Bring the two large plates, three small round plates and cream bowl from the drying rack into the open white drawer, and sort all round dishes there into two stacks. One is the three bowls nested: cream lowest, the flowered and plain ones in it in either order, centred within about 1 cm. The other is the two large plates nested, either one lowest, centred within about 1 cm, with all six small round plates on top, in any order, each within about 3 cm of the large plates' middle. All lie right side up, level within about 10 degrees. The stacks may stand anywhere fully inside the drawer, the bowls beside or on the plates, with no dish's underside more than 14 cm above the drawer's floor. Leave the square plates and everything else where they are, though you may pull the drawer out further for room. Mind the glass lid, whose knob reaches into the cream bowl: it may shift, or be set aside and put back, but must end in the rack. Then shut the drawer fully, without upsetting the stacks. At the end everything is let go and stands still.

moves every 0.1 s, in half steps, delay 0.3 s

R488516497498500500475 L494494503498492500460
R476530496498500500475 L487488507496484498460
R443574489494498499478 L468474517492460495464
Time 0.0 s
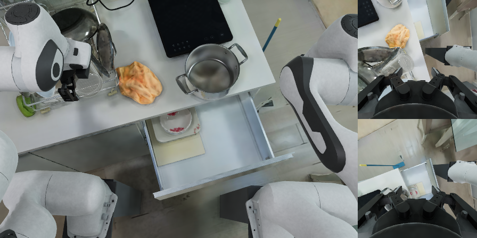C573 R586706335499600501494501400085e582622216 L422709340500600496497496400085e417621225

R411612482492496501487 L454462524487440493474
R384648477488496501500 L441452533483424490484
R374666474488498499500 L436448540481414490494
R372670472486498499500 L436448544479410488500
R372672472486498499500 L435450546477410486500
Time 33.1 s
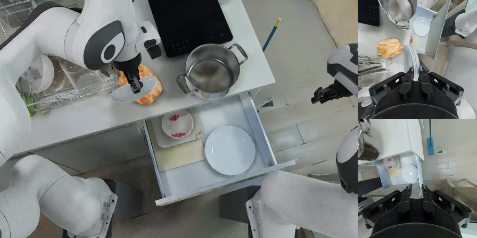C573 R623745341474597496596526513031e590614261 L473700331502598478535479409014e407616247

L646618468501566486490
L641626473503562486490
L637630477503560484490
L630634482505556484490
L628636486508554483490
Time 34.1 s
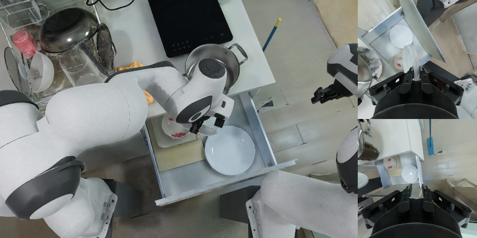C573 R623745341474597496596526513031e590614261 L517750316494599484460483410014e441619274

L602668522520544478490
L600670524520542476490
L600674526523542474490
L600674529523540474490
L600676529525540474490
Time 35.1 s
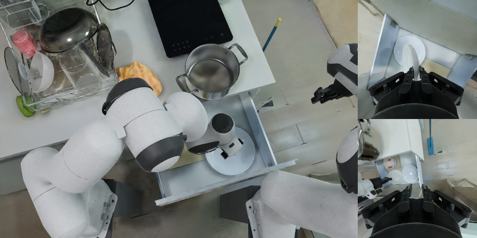C573 R623745341474597496596526513031e590614261 L544816316511599503420511441014e482660294

L588602530520530476490
L575566531518524480490
L565536530516518481490
L556508527514514483490
L548488525511510485490
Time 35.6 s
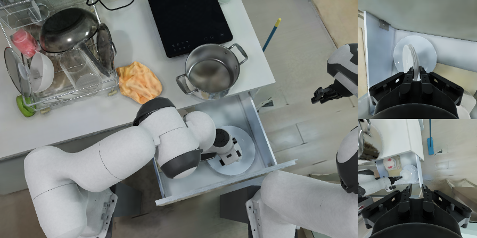C573 R623745341474597496596526513031e590614261 L553843316521597508413522457014e492687294

L540478522509508487490
L536474519509506489490
L532474519509506489490
L531474517509506491490
L525478512507506493490
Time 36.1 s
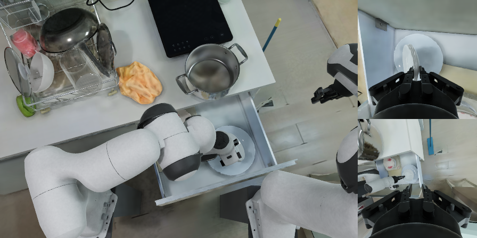C573 R623745341474597496596526513031e590614261 L556847318524597509412525460014e493695293

L515484507505504494490
L506490503
L500494502
L496496500
L494498499
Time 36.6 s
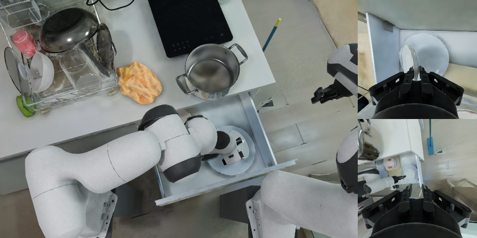C573 R623745341474597496596526513031e590614261 L561845320528595512412531464014e493695292

L496498498
L496498498
L494508497
L494518495
L494540495
L497560494
L498568496500500500514
L502570498500500498505
L498566496500500498508
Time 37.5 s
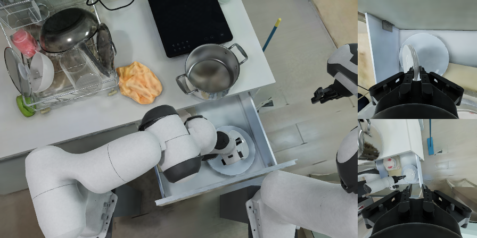C573 R623745341474597496596526513031e590614261 L559847319528595512412530464014e493697292

L492562495
L487560493500498498505
L481562492
L479564492500498498508
L477564492500498498505
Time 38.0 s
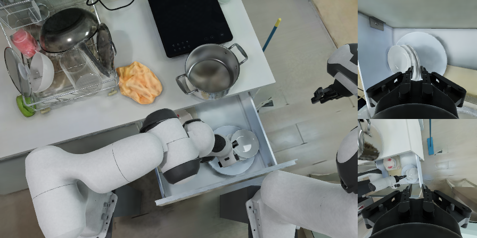C573 R623745341474597496596526513031e590614261 L556855318527596512412530464022e493704292

L479566492
L481568492
L482568494
L484570495
L488564497
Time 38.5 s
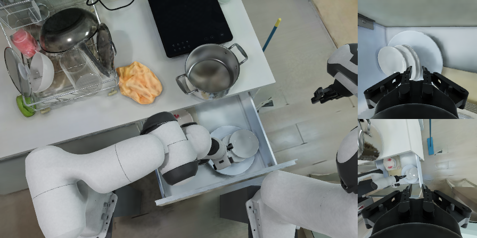C573 R623745341474597496596526513031e590614261 L552862316528595511412530464030e492711292

L492558499
L496550500
L498542502
L500534502502496500506
L500528502502496500506
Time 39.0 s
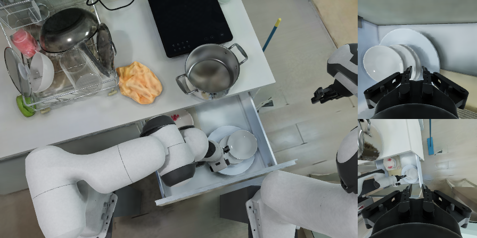C573 R623745341474597496596526513031e590614261 L550869315528595511411530465030e491717291

L500524502
L498524502
L496524502
L496524500
L496518500
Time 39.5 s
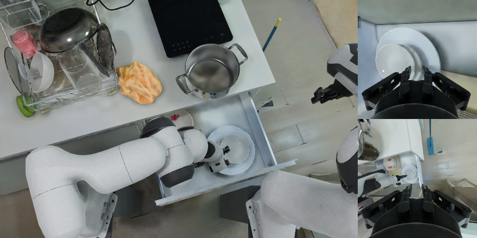C573 R623745341474597496596526513031e590614261 L550871315528595512412531465036e490719290

L496512500
L498504502
hold
L500496502
hold
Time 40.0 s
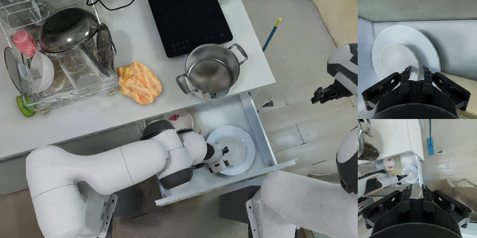C573 R623745341474597496596526513031e590614261 L549874315529595512412531463036e489722289

L498498498
L496498498
L498496498
L498496498
L498496498
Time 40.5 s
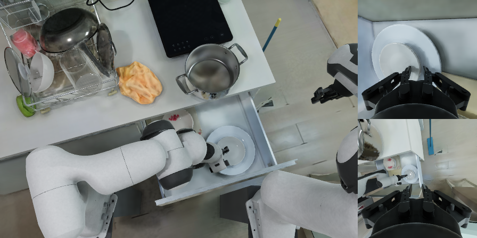C573 R623745341474597496596526513031e590614261 L550874315528595513412531464036e489722289

L498496498
L498496498
L498496498
L498496498
L498496498
L496498498
L496498498
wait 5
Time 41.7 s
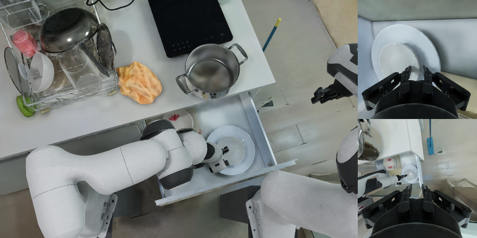C573 R623745341474597496596526513031e590614261 L549873315528595512412530463036e490721290

L498488500
L494476497
L482442494
L474412494
L454372496498494504500
L438344502495488510500
L421320511491482513500
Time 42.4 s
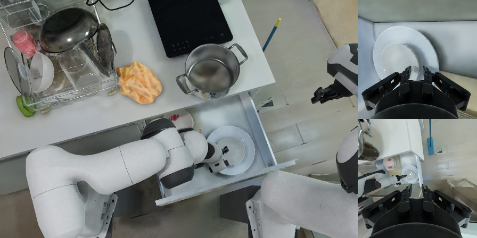C573 R623745341474597496596526513031e590614261 L548869314528595512412530463036e491714290

L408304515488476517500
L398298516486472519500
L394298512486470521500
L395300506484470521500
L397302502484468519500
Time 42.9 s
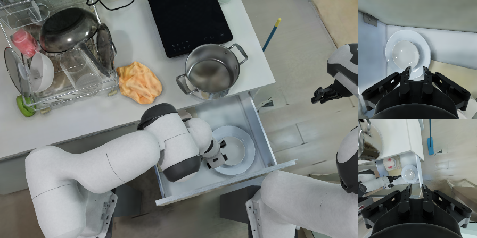C573 R623745341474597496596526513031e590614261 L538842317521597511414523455036e490686293

L399304503484466517500
L401308507487462515500
L401310509487456513500
L401314511487452513500
L398318513485448511500
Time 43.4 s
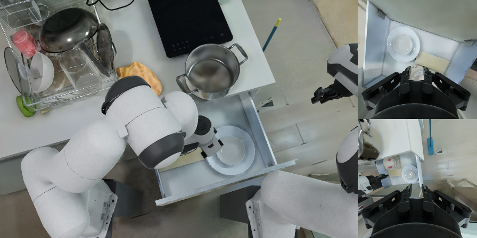C573 R623745341474597496596526513031e590614261 L521808319507600504420508440036e475650295

L398320515487444509500
L396324516487438507500
L396326518489432505500
L394330516490426503500
L394332518490422503500
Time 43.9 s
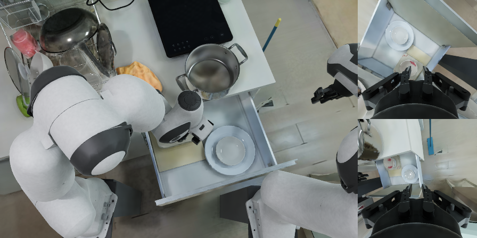C573 R623745341474597496596526513031e590614261 L503777321499600494441494419036e448625284

L390336518490414501500
L387338522490410501500
L383346527492406499500
L381354531492404499500
L378366537492402497500
